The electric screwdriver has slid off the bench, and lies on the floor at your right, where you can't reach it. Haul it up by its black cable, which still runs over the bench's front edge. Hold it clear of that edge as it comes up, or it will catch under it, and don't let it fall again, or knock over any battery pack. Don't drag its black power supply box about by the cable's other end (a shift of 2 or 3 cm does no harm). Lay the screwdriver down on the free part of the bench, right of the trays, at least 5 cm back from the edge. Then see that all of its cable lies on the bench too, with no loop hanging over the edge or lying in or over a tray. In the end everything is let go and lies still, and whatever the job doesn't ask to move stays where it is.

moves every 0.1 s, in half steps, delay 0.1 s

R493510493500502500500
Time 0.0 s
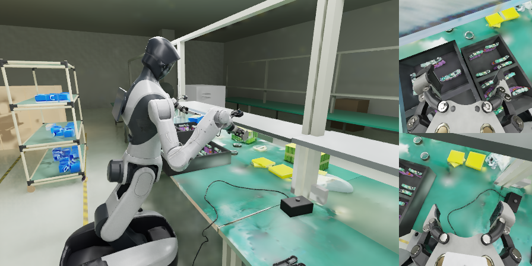C515 R561591566558559556570499429121e471602499 L478581742584554506509497400121e373587697

R486518485500504500500
R467542468500510500500e427498463
R454562453500514500500e392500458
R436588436498516502491
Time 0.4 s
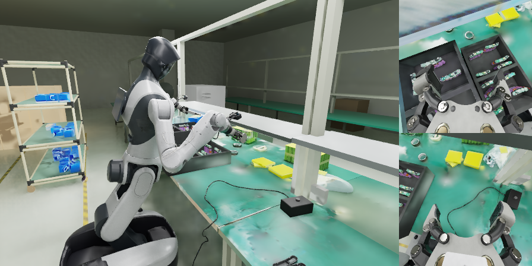C515 R556598560563558552565498424121e457603497 L478581742584554506509497400121e373587697

R429596430500520502491
R424602427501522504490
R421600429501522504495
R422600425501522504493
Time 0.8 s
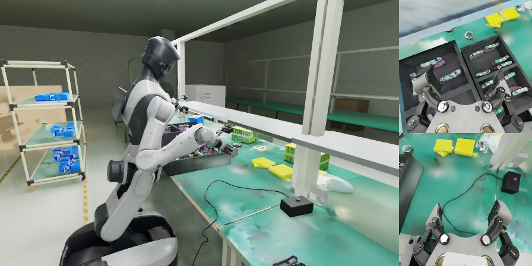C515 R543616546570556543554497416109e427601498 L478581742584554506509497400121e373587697

R422600427501522504495
R420598423501522504493
R416596422501520504495
R415590418502520502493
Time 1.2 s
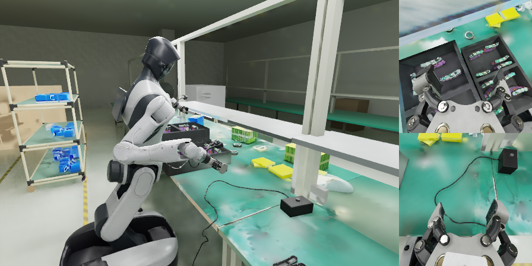C515 R528634531576555534542497409101e402592507 L478581742584554506509497400121e373587697

R414586415502520500495
R412582413500520500493
R410580413500518500495
R410578415502518500493
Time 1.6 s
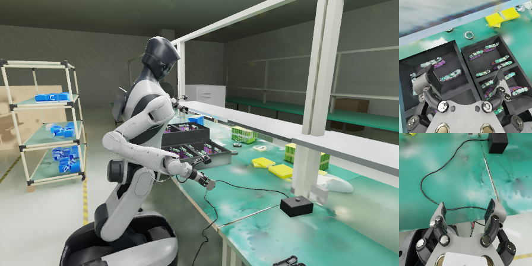C515 R512649515582552525531497405093e390583514 L478581742584554506509497400121e373587697

R410576413502518500495
R410574415500518498493
R410574415500516498500
R418568424500514498495e502498486
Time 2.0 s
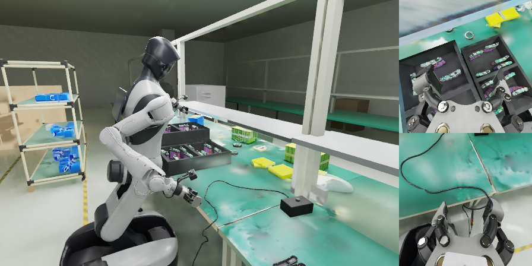C515 R497661500585549517521498402086e387579517 L478581742584554506509497400121e373587697

R429560430500514500500e507502481
R453544457500508500500
R470528474
R490512490
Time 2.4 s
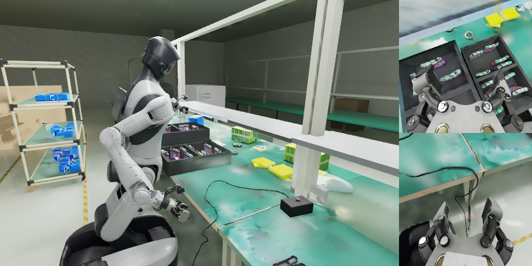C515 R484672488587548510513498401082e388579515 L478581742584554506509497400121e373587697

R496504497
hold
hold
R508512499508506501500
R516524501516510501500
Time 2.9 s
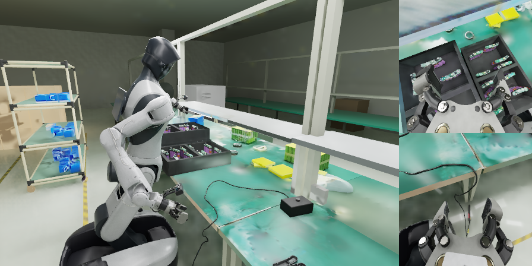C515 R483673488587549510511500401082e389582514 L478581742584554506509497400121e373587697

R529546499528518503485
R535564496538526505485
R545568498536526502481
R547566498534522504488
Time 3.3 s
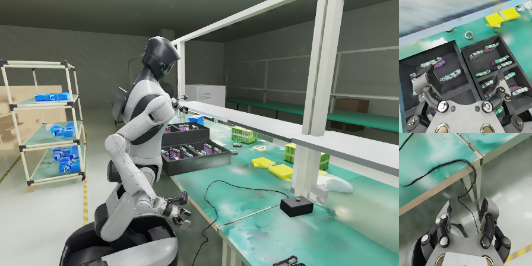C515 R488684488587549508497521402066e394589515 L478581742584554506509497400121e373587697

R553556499528518503485
R557548498520514502490
R557540502514508500488
R555532502510506500493
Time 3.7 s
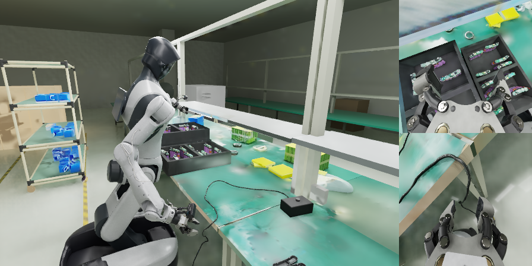C515 R498695488586550506485538409048e404599515 L478581742584554506509497400121e373587697

R538520501506504499494
R526512503
R512508500502500500460
R506502501500500500460
